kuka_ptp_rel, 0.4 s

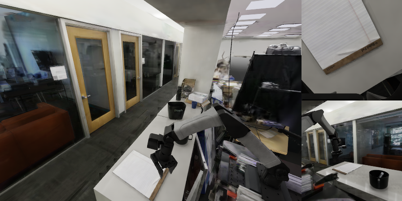R joints 22 140 106 -49 6 50, 418 186 127, 14 -6 -99, -48 -88 -1, 58. Camera 265 596 728, 49 -78 -39, -84 -54 2

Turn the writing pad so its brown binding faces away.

PTP_REL {A1 -2.12, A2 2.64, A3 1.71, A4 2.94, A5 -2.84, A6 -29.12}
GRIP(57.5)
